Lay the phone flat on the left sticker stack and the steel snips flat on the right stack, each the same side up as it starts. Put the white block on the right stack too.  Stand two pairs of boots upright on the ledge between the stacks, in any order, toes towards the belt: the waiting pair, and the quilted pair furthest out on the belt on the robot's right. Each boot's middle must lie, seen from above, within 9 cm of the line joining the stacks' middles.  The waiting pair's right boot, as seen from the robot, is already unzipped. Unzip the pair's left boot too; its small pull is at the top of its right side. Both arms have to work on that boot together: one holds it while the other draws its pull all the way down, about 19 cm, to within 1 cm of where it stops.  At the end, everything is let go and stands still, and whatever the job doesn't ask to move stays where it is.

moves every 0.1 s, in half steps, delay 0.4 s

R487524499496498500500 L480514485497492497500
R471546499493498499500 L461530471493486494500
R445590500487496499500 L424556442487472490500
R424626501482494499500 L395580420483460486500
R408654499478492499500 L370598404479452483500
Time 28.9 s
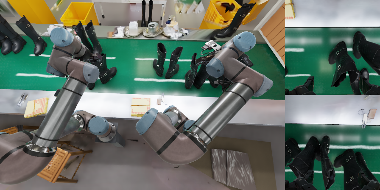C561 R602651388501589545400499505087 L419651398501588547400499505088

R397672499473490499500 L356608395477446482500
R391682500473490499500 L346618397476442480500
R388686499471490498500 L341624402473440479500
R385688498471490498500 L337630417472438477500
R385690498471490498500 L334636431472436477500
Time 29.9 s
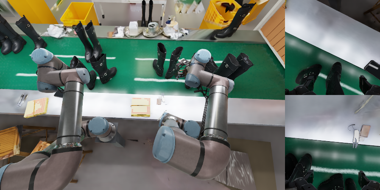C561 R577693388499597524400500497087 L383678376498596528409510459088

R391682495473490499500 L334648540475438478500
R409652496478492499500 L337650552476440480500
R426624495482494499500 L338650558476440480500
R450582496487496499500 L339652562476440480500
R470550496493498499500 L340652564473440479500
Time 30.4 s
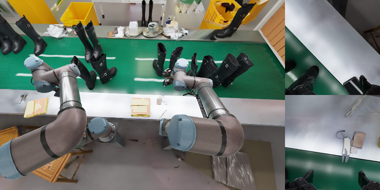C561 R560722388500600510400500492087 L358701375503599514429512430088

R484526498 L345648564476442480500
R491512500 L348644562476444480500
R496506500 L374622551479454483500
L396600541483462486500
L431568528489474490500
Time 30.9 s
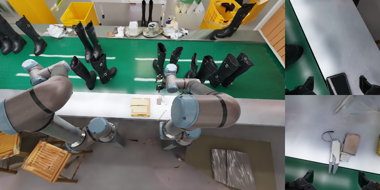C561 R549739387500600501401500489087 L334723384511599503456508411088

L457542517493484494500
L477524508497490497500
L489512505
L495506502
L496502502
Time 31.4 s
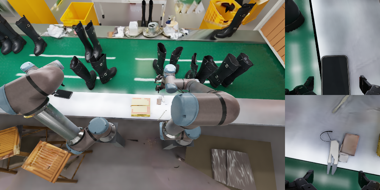C561 R548740387500600500401500489087 L316740391520598496478501403088

hold
hold
hold
hold
hold
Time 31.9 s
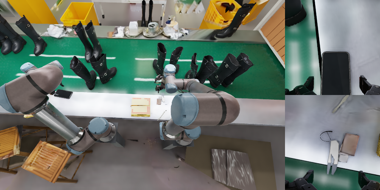C561 R548740387500600500401500489087 L314742392521598496481500402088

R503514501500500500486 L494518501
R505528502500502500486 L485538500
R508546503500504500469 L480550500
R510558502498504501469 L478556501
R511566504498504501468 L483542501
R510568502500504500471 L487530501
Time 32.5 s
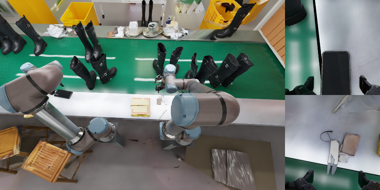C561 R549740387500600500401500489087 L314742392521598496481500402088

R507562501500504500483 L492530501
R504554500500502500487 L496536500
R503544501 L498544501
R501534502 L500548500
R500526500 L499546498
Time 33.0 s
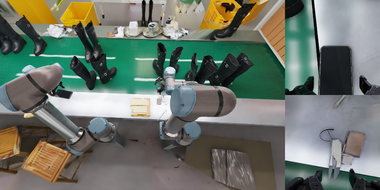C561 R550748388500600500400500491052 L311749392521598496481500402088

R500518500 L499540498
R500512500 L499528498
R500508500 L501518497
R500504500 L501512497
L501506497
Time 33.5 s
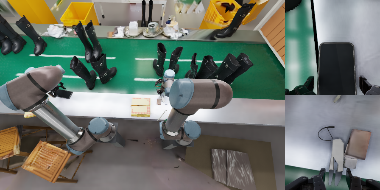C561 R550754388500600500400500491044 L311755392521598496481500402088

R500500500500502500460 L502504499500502500460
R500500500500502500460 L500502500500502500460
R500498500500502500460 L500502500500502500460
hold
R500498500500500500470 L500502500500500500460
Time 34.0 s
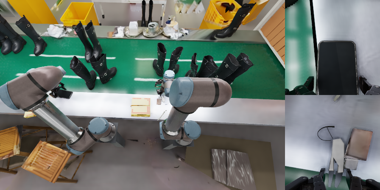C561 R550756388500600500400500491044 L311757392521598496481500402088

R500498500500500500470 L500502500500500500460
R500498500500500500470 L500500500500500500460
hold
R501476502 L502472499
R501452502 L502444499
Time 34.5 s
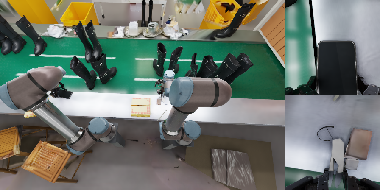C561 R550756388500600500400500492030 L311757392521598496480500402081

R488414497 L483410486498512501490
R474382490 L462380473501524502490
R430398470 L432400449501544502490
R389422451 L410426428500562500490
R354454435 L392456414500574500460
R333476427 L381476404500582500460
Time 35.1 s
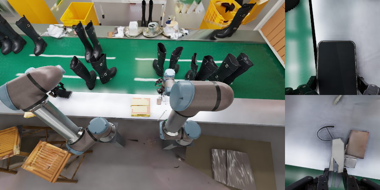C561 R550751388500600500400500492030 L311753391521598495479500402081

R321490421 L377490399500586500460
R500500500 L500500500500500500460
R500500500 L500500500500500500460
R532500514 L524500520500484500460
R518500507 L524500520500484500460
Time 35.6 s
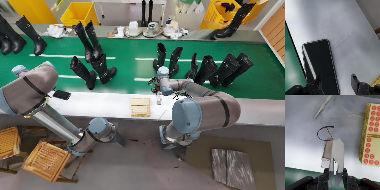C561 R534740381500600500400500492030 L297743381518598489449500414057

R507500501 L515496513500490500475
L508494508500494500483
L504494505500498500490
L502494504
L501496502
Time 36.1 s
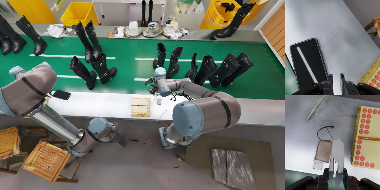C561 R531739380500600500400500492030 L295743379517598488444500417014

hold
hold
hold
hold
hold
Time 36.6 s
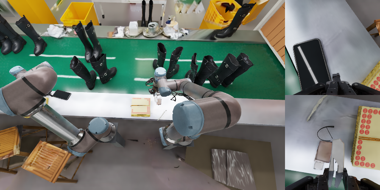C561 R531739380500600500400500492030 L295743380518598488446500416000

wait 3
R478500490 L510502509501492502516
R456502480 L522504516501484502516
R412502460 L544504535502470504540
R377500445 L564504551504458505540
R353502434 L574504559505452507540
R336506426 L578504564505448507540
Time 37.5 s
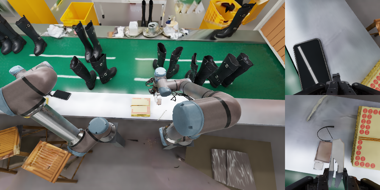C561 R531739380500600500400500492030 L295742380517598488445500416000

R365528437 L567504554504456505540
R396550452 L557504545502464505540
R434556470 L539502529502476504540
R462554484 L525502517501486502534
R481538491 L516500511500492500525
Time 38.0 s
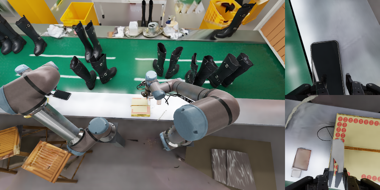C561 R513740371500600500400500492030 L304743387516598494464500407043

R490526493 L509500505500496500513
R496514495 L506500504
R498506496 L503500503
hold
hold
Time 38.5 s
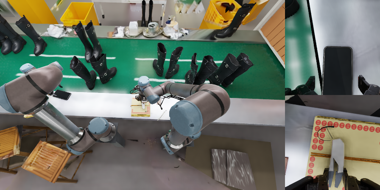C561 R503747367500600500400500492030 L309743391515599496476500403085

hold
hold
hold
hold
L495526493500504500500
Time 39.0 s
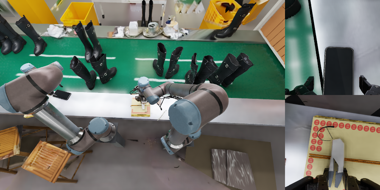C561 R503748366500600500400500492030 L310743392515599496477500403087

L491554489500506500500
L489576485500508500500
L488592483499506498500
L492582486
L493570490
L497548493
L498532496
L498520496
L501512497
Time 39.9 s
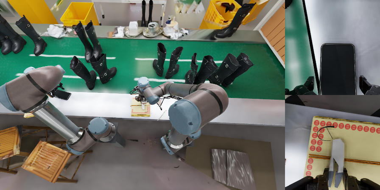C561 R503748366500600500400500492030 L308753390515599496474500404087

L500508496500500500460
L500506496500500500460
L499504498500500500460
hold
L499502498500500500460
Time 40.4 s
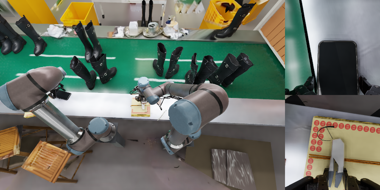C561 R503748366500600500400500492030 L308757390515599496473500404087

L499500498500500500460
L499474498500500500460
L500448500
L484412488500512500490
L465378480500522500490
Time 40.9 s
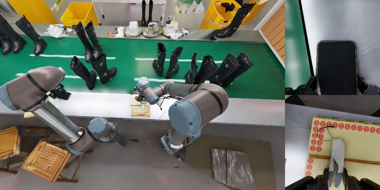C561 R503748366500600500400500492030 L308758390515599496473501404081

L432396460501544502490
L409422442500560500490
L390452428501572502490
L378472420500580500490
L373488416500584500490
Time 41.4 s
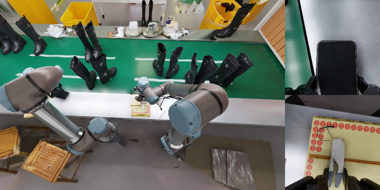C561 R503748366500600500400500492030 L307750388516599495469500405081

L371494415500586500490
L368496414500588500490
L368498414500588500490
L368498414500588500490
L368500414500586500490
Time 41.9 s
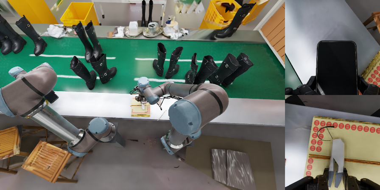C561 R503748366500600500400500492030 L291743378513599490437501422081

L390524428500572500490
L412546443500556500490
L442554462500536500490
L464554479501522502490
L480538489501512502490
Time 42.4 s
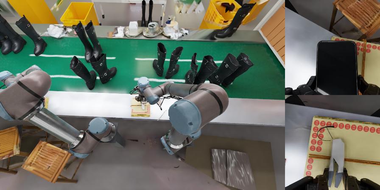C561 R503748366500600500400500492030 L271743365508599486409501458081

L489524496499506503490
L497512497
L497506499
hold
hold
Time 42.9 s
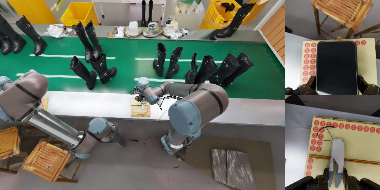C561 R503748366500600500400500492030 L263751359505599485403501476081

hold
hold
R500500500500500500516 L501498502500500500514
R500500500500500500516 L501498502502500499507
R500500500500500500516 L501498502502500499507
R500500500500500500516 L501498502502500499507
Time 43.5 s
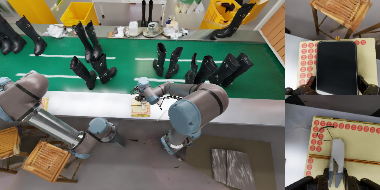C561 R503748366500600500400500492030 L262752359504599484403500477081

R500478500500500500513 L500498500502500499507
R500456500
R529436511500502500500
R555422522
R598446538500506500500
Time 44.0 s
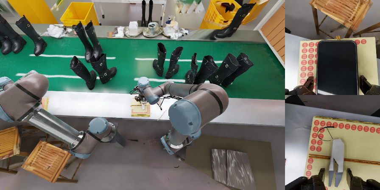C561 R503748366500600500400500492046 L262752359504599485403500477088

R631474550500508500500
R655500559500510500500 L500472500
R669520561500510500500 L501446502
R669528561500510500500 L523406518500502500500
R664532559500510500500 L548374534501502497500
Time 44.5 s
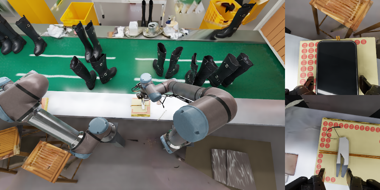C561 R508740369500600500400500493046 L262752359504599485403501477087

R636528547500508500500 L585364559505506496492
R608524538500506500500 L613362579506508493492
R571516523 L635368594508508492487
R544512511 L649376601509510490487
R524508505 L655378604509510490487
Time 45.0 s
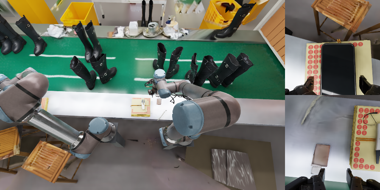C561 R530742378500600500400500498046 L263744360504599485403501478087

R512504501 L660380605509510490490
R506504499 L660380607509510490489
R504502498 L662380606509510490491
L662380606510510489489
L662380606510510489491
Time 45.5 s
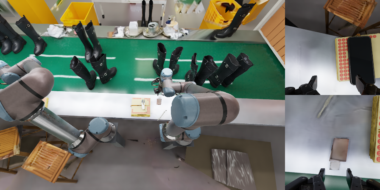C561 R543744383500600500400500501046 L283722374508599489402506482076

L660380607510510489488
L660380607509510490490
L659378607509510492488
L660378607509510492490
L660378607509510492488
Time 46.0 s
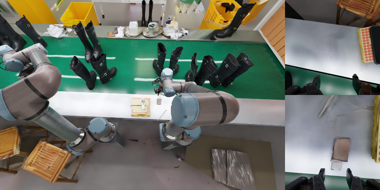C561 R544744383500600500400500501046 L307704390513599493401512488064

L660378607509510492490
L657382604509510490489
L653384601509510490491
L628404583508508492492
L605422570506508493494
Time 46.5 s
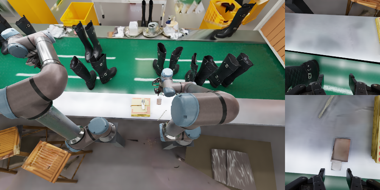C561 R544745382500600500400500501046 L331685406517598498402517494051

L570448546505504496500
L545468528
L524482516
L515492509
L509496505
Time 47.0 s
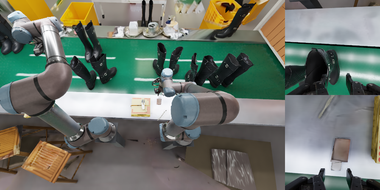C561 R544745382500600500400500501046 L351670420522598501402522499041

L505498502
hold
hold
hold
hold
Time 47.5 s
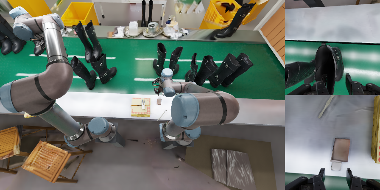C561 R544745382500600500400500501046 L355667423523597502403523500039

hold
R497522499500502500500 L501524502
R496542500500506500500 L504546505
R496560500 L510580507
R497570497 L516604506
R497562497 L518610505
R498552496 L521608504
R498536496 L519594503
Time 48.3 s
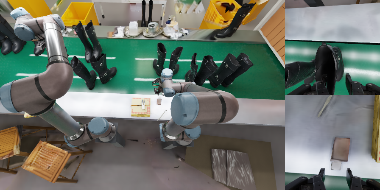C561 R544746383500600500400500501046 L356669423523597502403523500039

R498524496 L518582501
R500514496 L513558501
R500508496 L509538500
R500506496499500498460 L504522500500498500461
R500504496499500498460 L503512501500498500461
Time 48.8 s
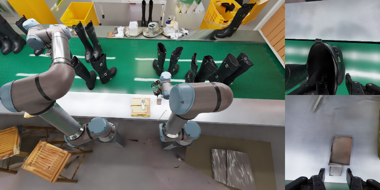C561 R543754383500600500400500503046 L358684424523597502403523500039

R498502496499500498460 L500506500500500500461
R499502498
R500500500500500500468 L500498500500500500471
R500500500500500500476 L500496500500500500486
R500500500500500500476 L500496500500500500493
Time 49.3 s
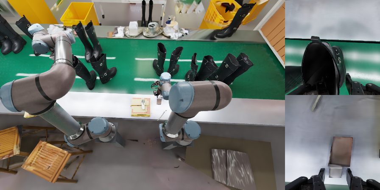C561 R543756383500600500400500503039 L360690424523597502403523499034

R500500500500500500476 L500496500500500500493
L500496500500500500493
hold
hold
hold
R500472500 L498470501
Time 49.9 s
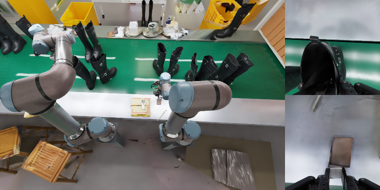C561 R543756382501600500400501503025 L360690424523597502403523499007

R500446500 L498444501
R481406491 L493420490
R461376486 L489406481
R414396463 L471422449
R373422444 L455444422
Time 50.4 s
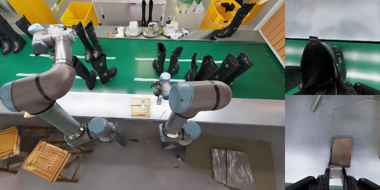C561 R543755382501600500400501503025 L360689424523597502403523499007

R340454428 L431470382500496500493
R318476418 L413488351
R306488412 L399502326
R303496410 L391508312500494500493
R302500408 L387510303
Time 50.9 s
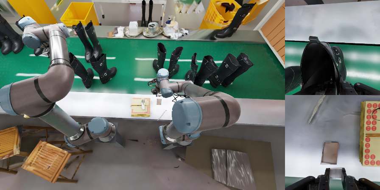C561 R534742378501600500400501503025 L357677419523597502403523500007

R302504408 L386512299
R338526425 L386512301500496500493
R372550443 L389512302497496499493
R418556462 L401514325
R451556478 L414516343497496499493
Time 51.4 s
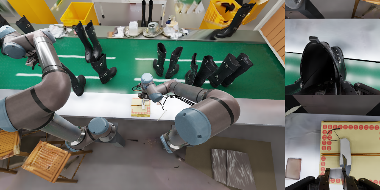C561 R506740366501600500400501503025 L342676394522597503403522497007

R474540490 L438528383
R487526495 L455540417
R495514498 L474546450
R497508499 L483550472
R497504499 L492540486
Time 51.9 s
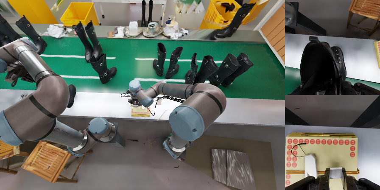C561 R488746358501600500400501503025 L326677367522597503403522496007

L496530491
L498520495
L498512496
L499510498
L499508498
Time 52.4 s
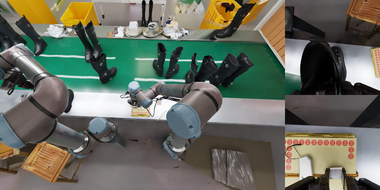C561 R487748357501600500400501503025 L321683359522597503403522495007

L499506498
L499504498
hold
hold
hold
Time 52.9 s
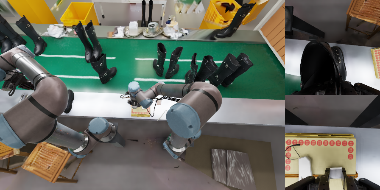C561 R487749357501600500400501503025 L321684359522597503403523495007

R500498500500500500519
R500498500500500500519
R500498500500500500519
R501498502501500502519
R501472502501500502515
R498444501
